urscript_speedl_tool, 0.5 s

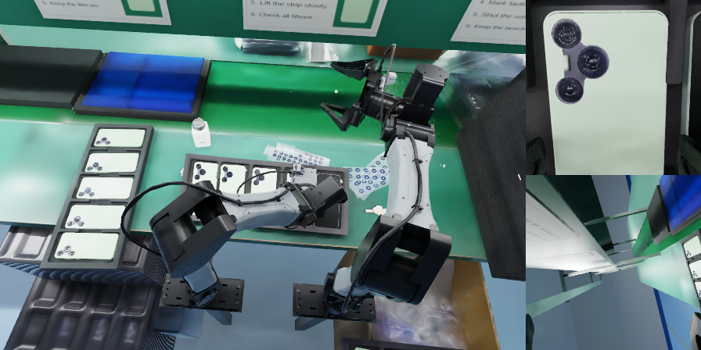R 157 468 501, -83 6 55, -7 98 -21, 98. L 111 766 376, 6 81 59, 100 -1 -9, 83. Camera 832, 1 86 51, 100 -1 0

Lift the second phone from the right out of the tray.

speedl(in_tool([0.000, 0.000, 0.000, 0.00, 0.00, 0.00]), a=5) # right
rq_move(0) # right
speedl(in_tool([-0.004, 0.000, 0.004, 0.00, 0.00, 0.00]), a=5) # left
rq_move(36) # left
